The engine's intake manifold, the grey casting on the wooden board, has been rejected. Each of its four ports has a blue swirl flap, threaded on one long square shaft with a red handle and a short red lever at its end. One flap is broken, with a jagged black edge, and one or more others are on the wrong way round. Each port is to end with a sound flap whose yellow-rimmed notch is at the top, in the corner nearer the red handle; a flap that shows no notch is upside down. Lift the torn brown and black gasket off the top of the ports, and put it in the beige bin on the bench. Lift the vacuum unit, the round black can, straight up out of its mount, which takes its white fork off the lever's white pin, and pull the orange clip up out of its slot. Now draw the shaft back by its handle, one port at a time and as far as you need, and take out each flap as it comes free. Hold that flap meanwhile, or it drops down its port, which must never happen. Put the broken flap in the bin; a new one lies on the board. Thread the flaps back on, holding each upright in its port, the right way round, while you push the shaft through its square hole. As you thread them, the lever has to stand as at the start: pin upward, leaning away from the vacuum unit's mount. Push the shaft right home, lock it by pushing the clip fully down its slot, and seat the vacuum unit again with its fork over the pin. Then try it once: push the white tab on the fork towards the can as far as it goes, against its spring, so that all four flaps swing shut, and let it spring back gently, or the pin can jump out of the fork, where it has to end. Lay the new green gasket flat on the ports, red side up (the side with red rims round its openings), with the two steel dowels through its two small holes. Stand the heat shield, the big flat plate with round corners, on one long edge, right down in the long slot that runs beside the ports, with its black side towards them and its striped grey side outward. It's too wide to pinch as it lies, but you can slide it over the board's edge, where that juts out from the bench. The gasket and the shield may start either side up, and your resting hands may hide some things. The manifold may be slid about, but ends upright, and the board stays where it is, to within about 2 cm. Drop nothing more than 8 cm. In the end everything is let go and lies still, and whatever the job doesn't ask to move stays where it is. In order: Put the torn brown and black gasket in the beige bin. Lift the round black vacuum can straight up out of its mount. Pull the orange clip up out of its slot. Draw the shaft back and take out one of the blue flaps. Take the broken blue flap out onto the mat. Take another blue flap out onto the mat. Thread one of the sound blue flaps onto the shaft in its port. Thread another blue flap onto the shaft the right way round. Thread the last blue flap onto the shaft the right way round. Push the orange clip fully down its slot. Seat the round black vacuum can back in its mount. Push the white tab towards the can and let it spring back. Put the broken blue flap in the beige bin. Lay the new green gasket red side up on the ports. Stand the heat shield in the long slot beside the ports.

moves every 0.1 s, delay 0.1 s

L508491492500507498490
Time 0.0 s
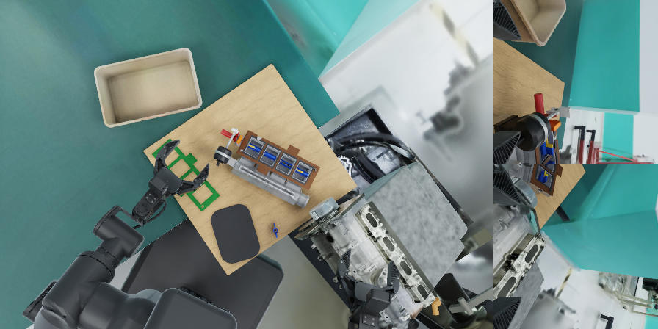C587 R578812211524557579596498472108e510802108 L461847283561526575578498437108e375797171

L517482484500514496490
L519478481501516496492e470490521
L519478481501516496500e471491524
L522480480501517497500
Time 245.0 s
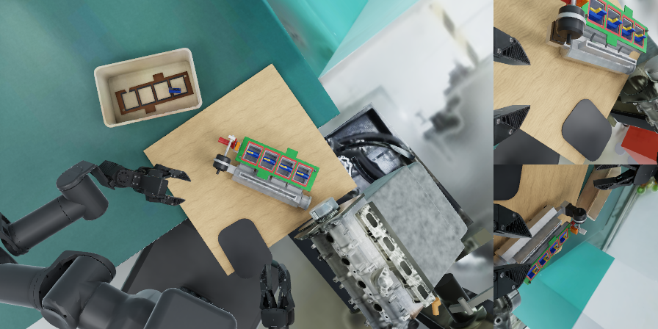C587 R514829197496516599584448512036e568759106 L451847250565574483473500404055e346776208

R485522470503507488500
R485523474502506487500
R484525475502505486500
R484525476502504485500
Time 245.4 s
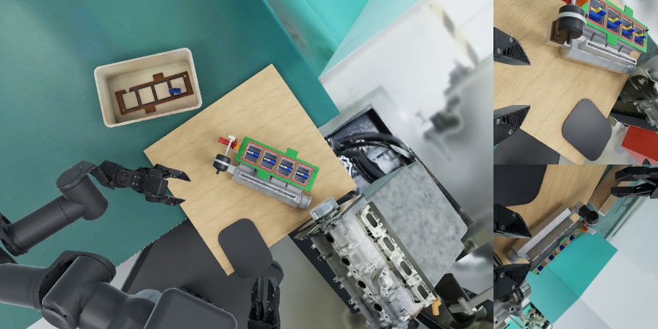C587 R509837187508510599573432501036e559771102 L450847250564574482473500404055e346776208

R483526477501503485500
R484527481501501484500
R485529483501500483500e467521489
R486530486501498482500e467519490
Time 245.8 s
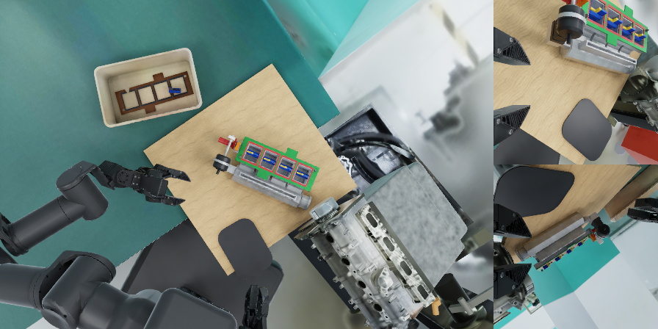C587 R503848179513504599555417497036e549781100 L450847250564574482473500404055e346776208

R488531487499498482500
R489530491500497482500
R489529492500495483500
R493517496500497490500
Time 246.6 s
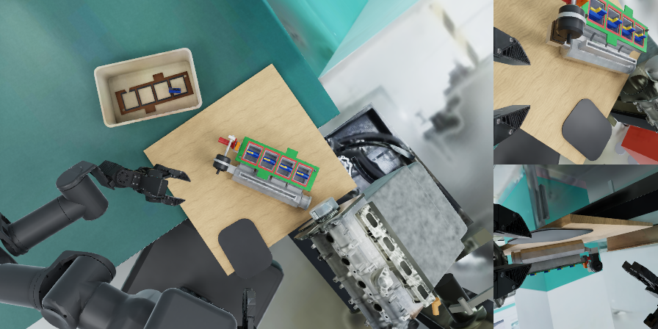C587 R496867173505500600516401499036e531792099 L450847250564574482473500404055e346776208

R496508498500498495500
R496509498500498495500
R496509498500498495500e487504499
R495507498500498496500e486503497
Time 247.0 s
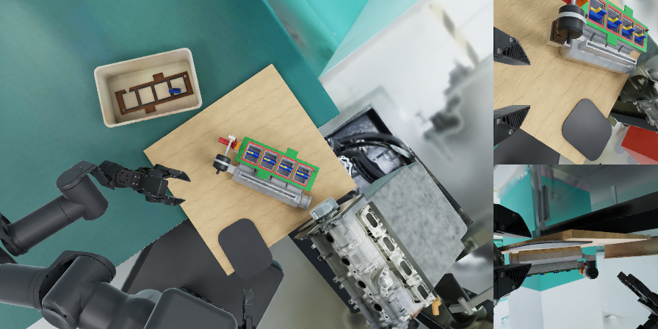C587 R495870172502500600508400500036e527795100 L450847250564574482473500404055e346776208

R498507497500500496500
R497506498500500496500
R496506499500499497500
R497506498500499497500
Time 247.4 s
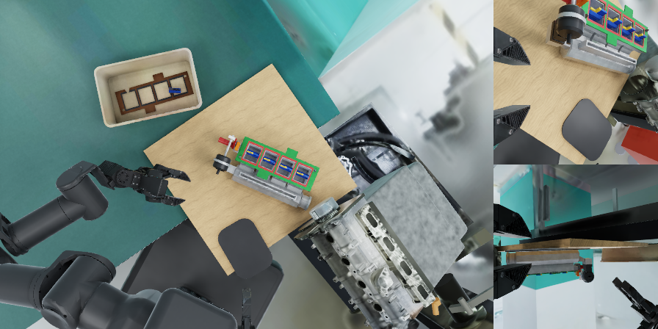C587 R494873172501500600503400500036e523796100 L450847250564574482473500404055e346776208

R498504499
R497501500
R498499500
hold
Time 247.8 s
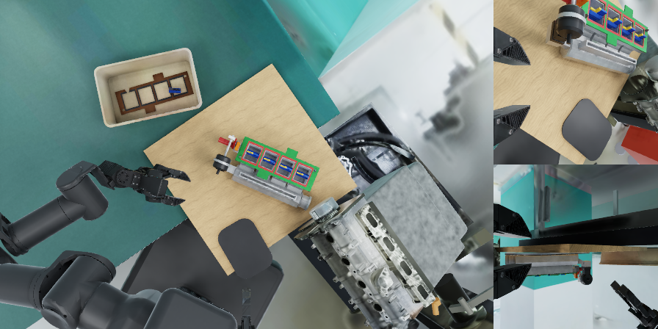C587 R494875171501500600500400500036e522797101 L450847250564574482473500404055e346776208

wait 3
R499500508
R500500516
R501499520
R501499519
R500499512
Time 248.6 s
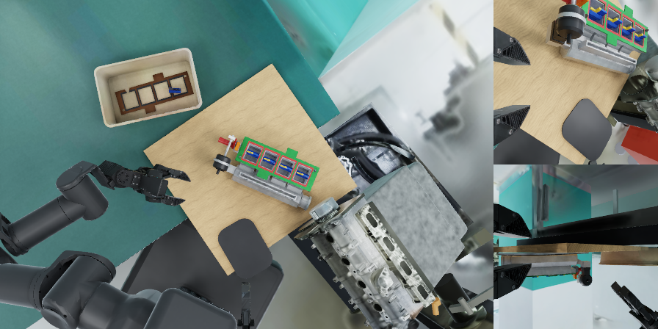C587 R494875177501500600500400500036e522797102 L450847250564574482473500404055e346776208

R500499510
R500500510
R500500511
R500500507e497499497
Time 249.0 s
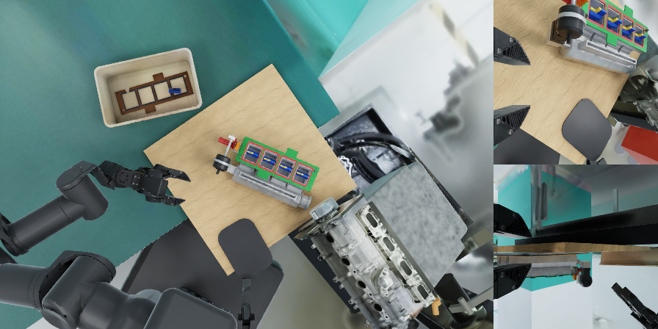C587 R494874181500500600500400500036e523798103 L450847250564574482473500404055e346776208

R499500506e496499496
R501501504
R501500506
R500500507
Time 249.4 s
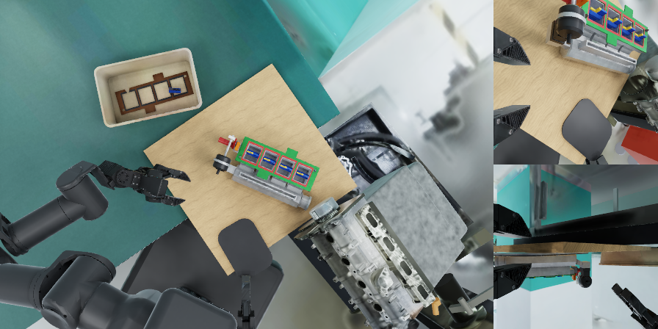C587 R494874183500500600500400500036e522798103 L450847250564574482473500404055e346776208

R501500507
R500500505
R500499503
R500500502
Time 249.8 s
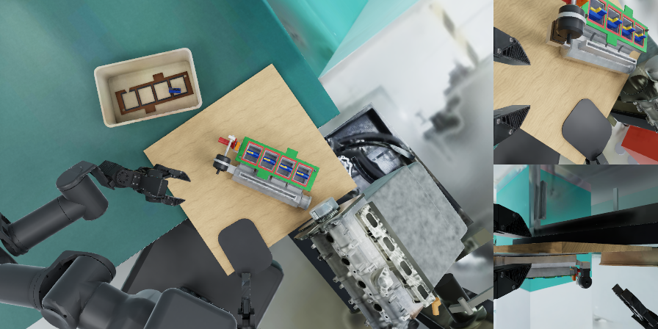C587 R494874185500500600500400500036e522798104 L450847250564574482473500404055e346776208

hold
hold
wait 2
R500500501500499500465
R500500500500499500465
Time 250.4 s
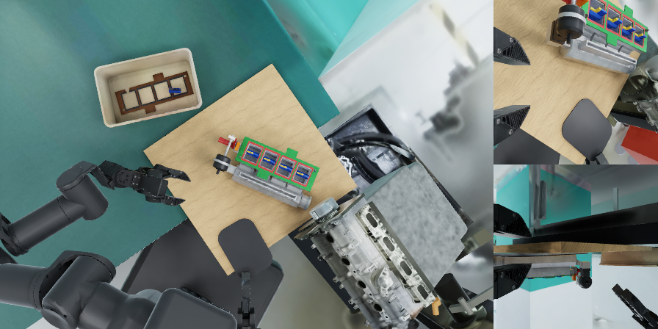C587 R494874186500500600500400500030e522798104 L450847250564574482473500404055e346776208

R501500500500500500475
R500500500500500500494
hold
hold
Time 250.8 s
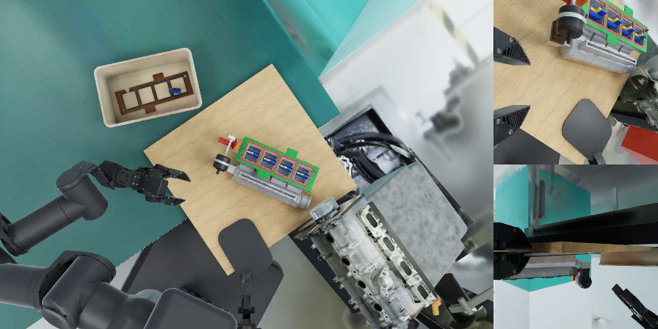C587 R494874186500500600500400500004e523798103 L450847250564574482473500404055e346776208

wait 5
R500486500
R500472501499499501497
R502465506496496505497
R505467511494494509497
R508467517493492512497
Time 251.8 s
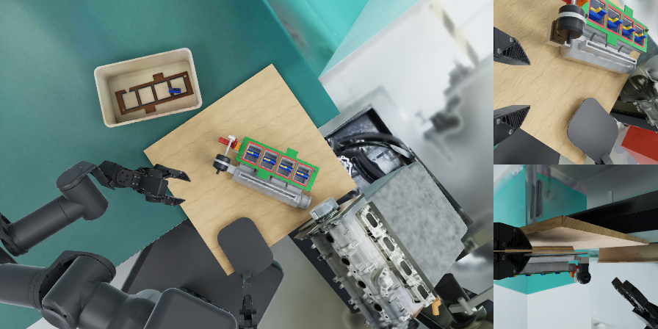C587 R495865188497505600505400505004e532791099 L450847250564574482473500404055e346776208

R508469520491491514497
R510468523491491514497
R511468524491491513497
R512469524491491513497
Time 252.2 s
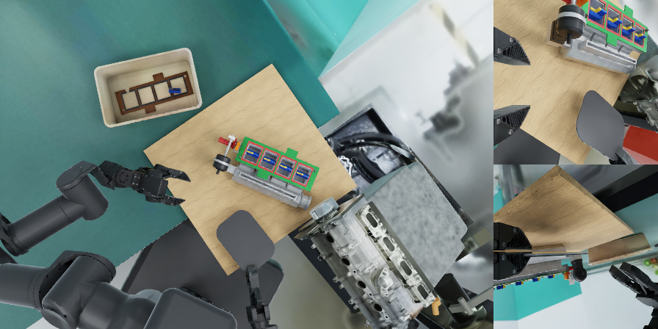C587 R498855195482518597523405522004e551778099 L450847250564574482473500404055e346776208

R512469525491491513497
R513470526491491512497
R513471527491491511497
R514472528490491511497
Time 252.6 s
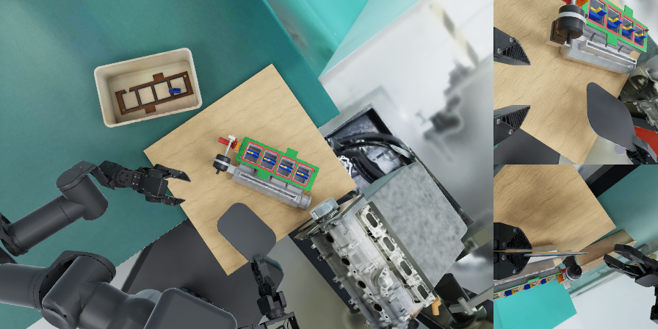C587 R502845204466529589537416541004e564765104 L450847250564574482473500404055e346776208

R514472529490491511497
R515473529490492510497
R516474529490492510497
R517477529489492510497
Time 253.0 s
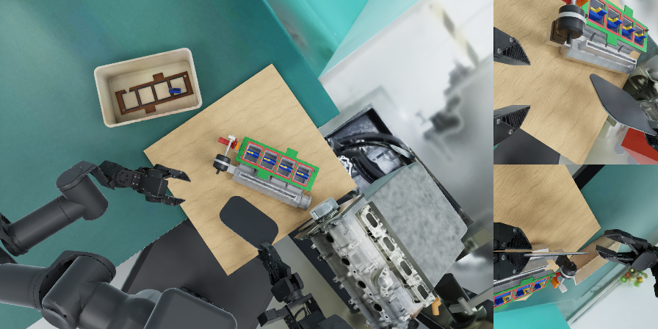C587 R506836213449537578544433560004e571757109 L450847250564574482473500404055e346776208

R518478531489492510497
R518478532489493510497
R517478533489493510497
R517480533488494510497
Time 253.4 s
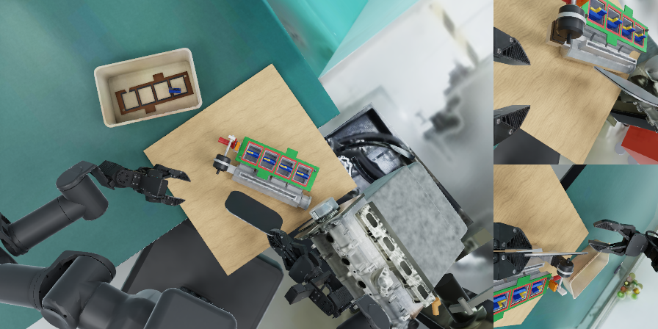C587 R513830223435542563545455577004e572758114 L450847250564574482473500404055e346776208

R518481534488494510497
R519484534487495509497e496528525
R520485536487496509497e496528530
R512487524494499506497
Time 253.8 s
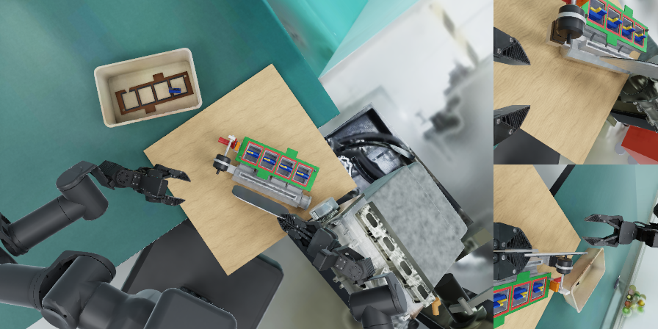C587 R519825234423544547542480588004e572767123 L450847250564574482473500404055e346776208

R511491522495499504497
R511497519491497506497
R512495523492498506497
R507495515496500503497
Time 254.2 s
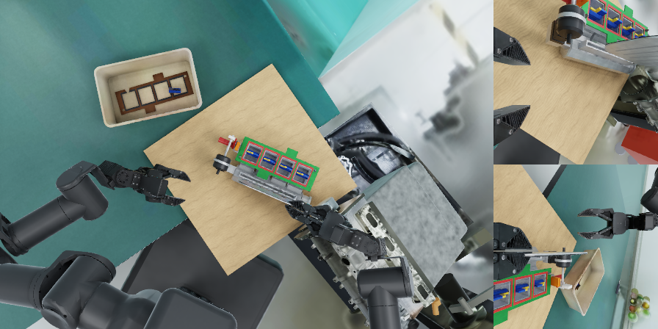C587 R524824242419543539540494591004e571773132 L450847250564574482473500404055e346776208

R503501508498500501497
R501507503
R500509503
R500507502500500501497
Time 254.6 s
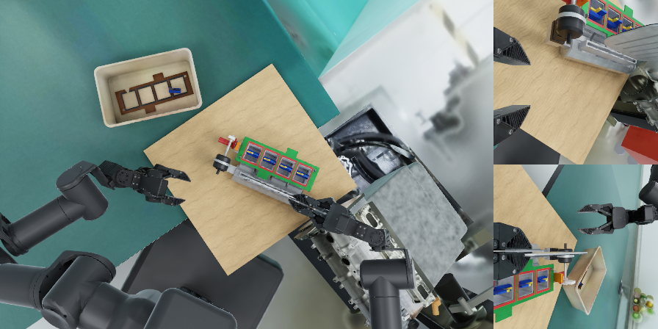C587 R526825245418543537541498591004e570775137 L450847250564574482473500404055e346776208

R499505502
R499505502499499501497
R499505501
R500504502
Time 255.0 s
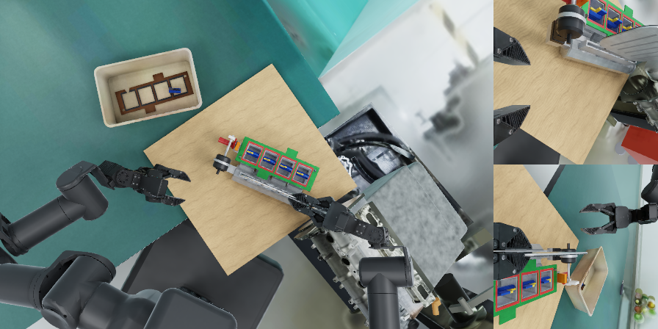C587 R526828246417543536540500592004e569777138 L450847250564574482473500404055e346776208

R500503501
hold
hold
R499498501
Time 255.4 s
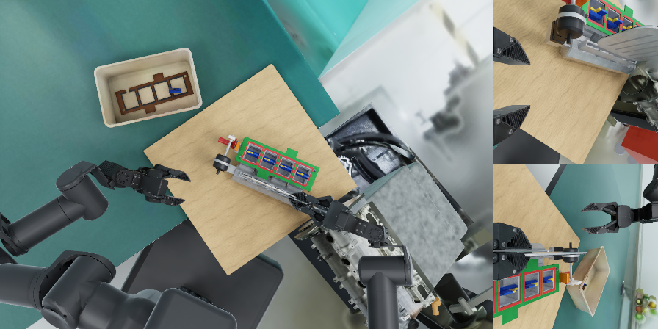C587 R526830246417543536540500592004e569777139 L450847250564574482473500404055e346776208

R499498501
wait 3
R500502500
R499504500499500499497
R499506500
R499506501499500498497
R499507501499500497497
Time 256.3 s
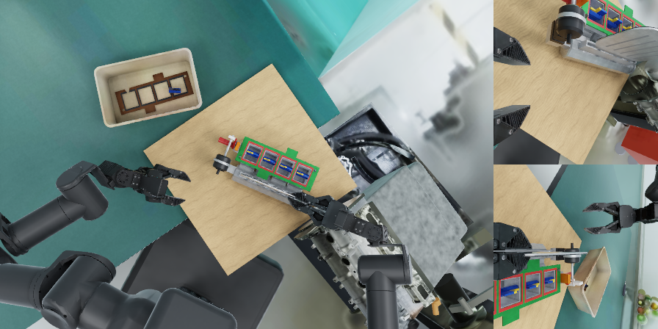C587 R526831246418544536540500592004e569778140 L450847250564574482473500404055e346776208

R499506500
R499504500
R499505500
R499506500500500499497
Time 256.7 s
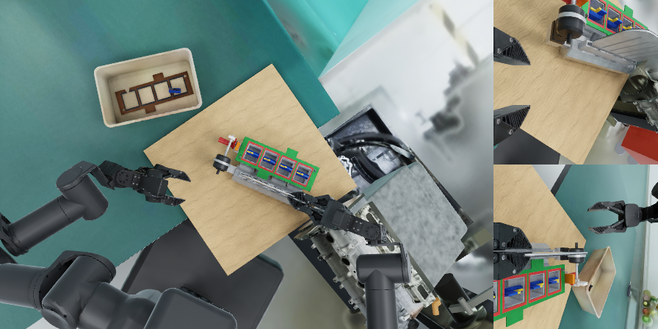C587 R526833246419546535540500592004e568778140 L450847250564574482473500404055e346776208

R499507500
R500507500
R500507500
R500507500499500499497
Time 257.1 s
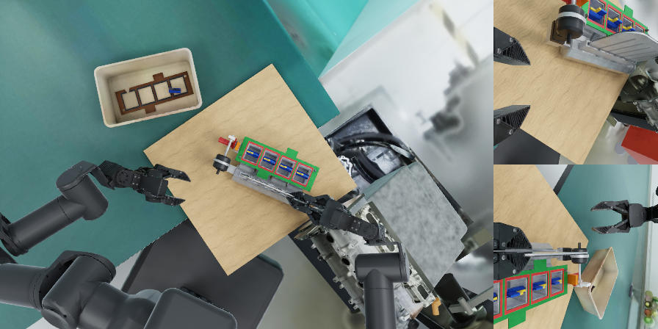C587 R525836246419547535540499592004e568779141 L450847250564574482473500404055e346776208

R500507500
R500506500
R500500500
R500500500500500500496
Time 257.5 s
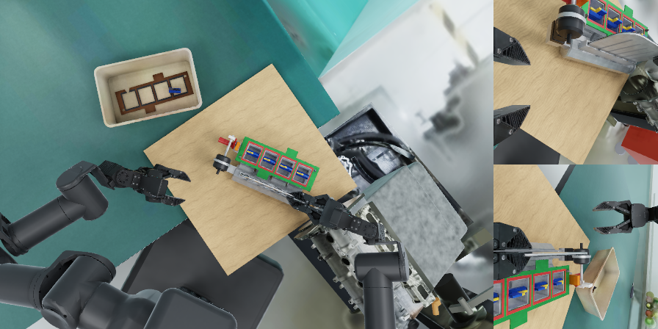C587 R525837246419547535539500592004e567779141 L450847250564574482473500404055e346776208

hold
hold
hold
hold
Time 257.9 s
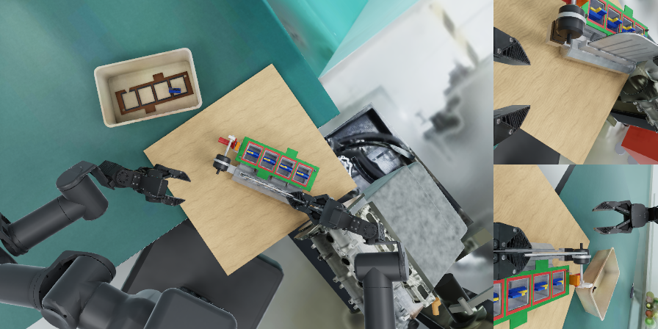C587 R525837246419547535539499592004e567779141 L450847250564574482473500404055e346776208

R500502500
R500503500
R500505500
R500506500
R500500500
R500500500500500500496
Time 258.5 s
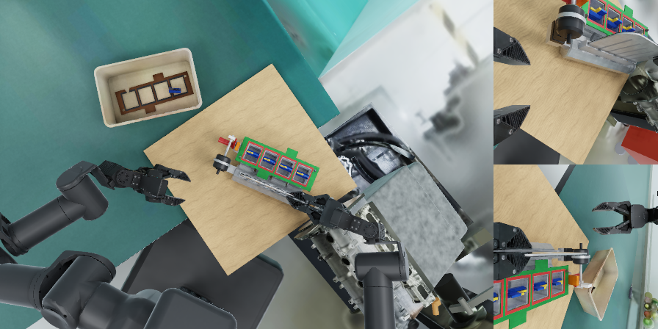C587 R525837246419547535539499592005e567780142 L450847250564574482473500404055e346776208

hold
hold
hold
hold
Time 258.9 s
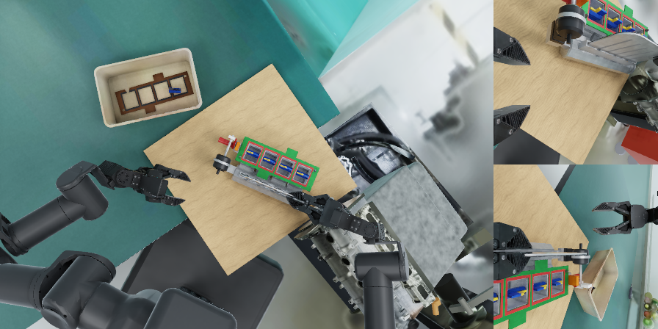C587 R525837246419547534538499592005e567780142 L450847250564574482473500404055e346776208

R500501500500500500518
R500501500500500500518
R500501500500500500515
R500500499500500500506
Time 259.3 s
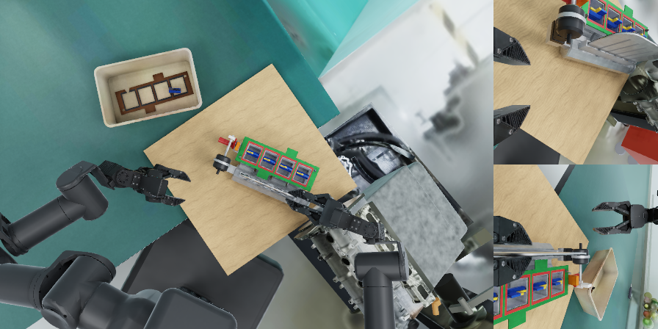C587 R525837246419546535538499592018e567780142 L450847250564574482473500404055e346776208

R500501499
hold
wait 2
R510491495
R519481492
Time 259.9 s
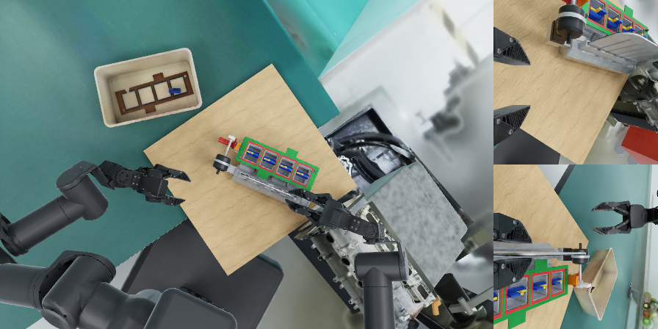C587 R526836246418546535538499592021e568779141 L450847250564574482473500404055e346776208

R525473491500501499519
R523470491500500499519
R522468491500500500514
R522467492500500500505
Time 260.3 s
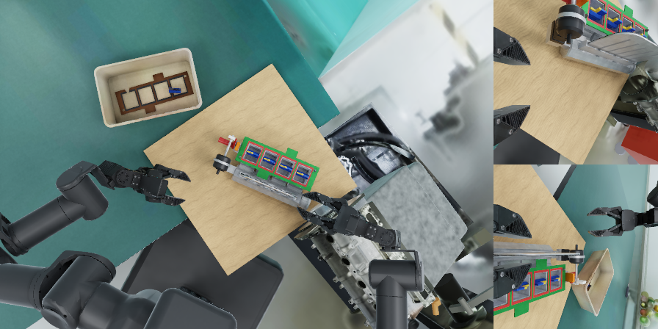C587 R534826242418546534538499592036e571774137 L450847250564574482473500404055e346776208

R514481495
R506493500
hold
hold
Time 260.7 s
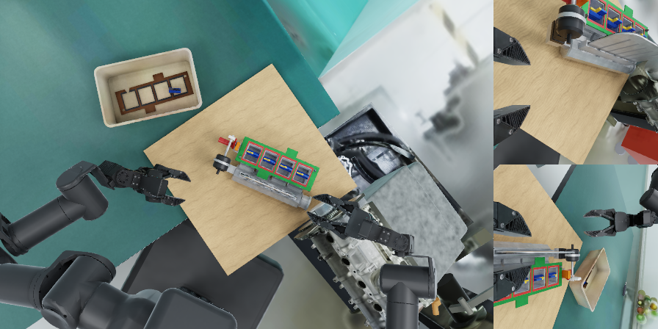C587 R539819241419547535538499592039e573770135 L450847250564574482473500404055e346776208

hold
hold
hold
hold
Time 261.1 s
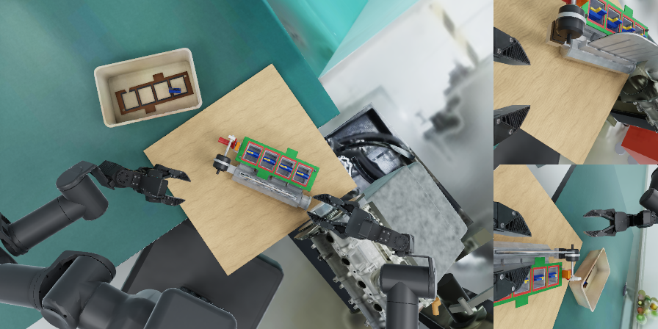C587 R539819241419547534538499592039e573770135 L450847250564574482473500404055e346776208

hold
hold
hold
hold
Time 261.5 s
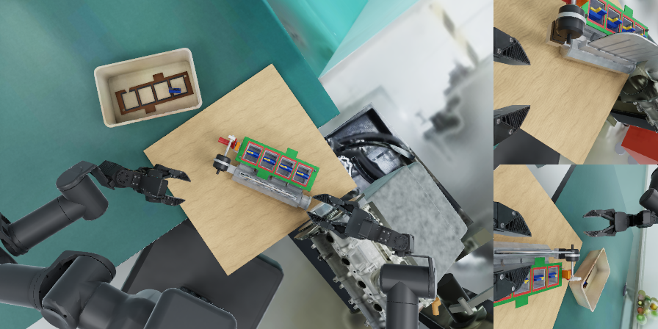C587 R539819241418547534538499592039e573770135 L450847250564574482473500404055e346776208

hold
hold
hold
hold
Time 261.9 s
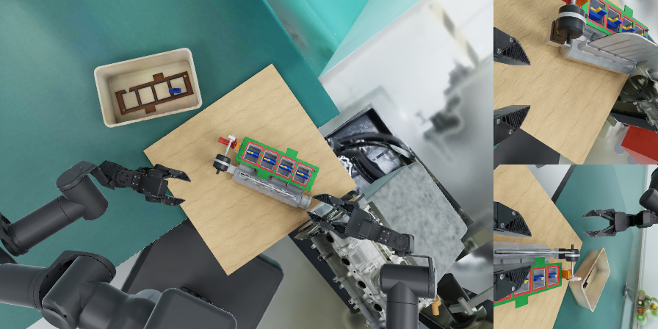C587 R539819241418547534538499592039e573770135 L450847250564574482473500404055e346776208

done
